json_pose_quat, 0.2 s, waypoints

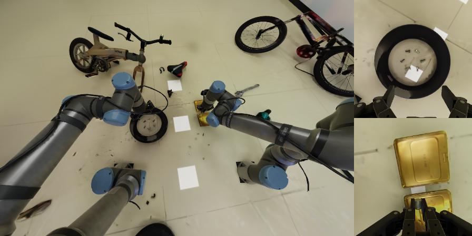R 465 -154 58, 0 0 -100, 1 -100 0, 15. L 365 276 203, 0 0 -100, 59 -80 0, 88. Camera 105 87 807, 37 -3 -93, -1 -100 3
{"right": {"position": [0.465, -0.154, 0.058], "rotation": [0.001, -1.000, -0.005, -0.001], "gripper": 0.015}, "left": {"position": [0.365, 0.276, 0.203], "rotation": [0.001, -0.950, -0.313, 0.000], "gripper": 0.088}}

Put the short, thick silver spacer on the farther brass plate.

{"right": {"position": [0.565, -0.169, 0.051], "rotation": [0.000, -1.000, 0.000, 0.000], "gripper": 0.000}, "left": {"position": [0.365, 0.276, 0.202], "rotation": [0.002, -0.950, -0.313, 0.001]}}
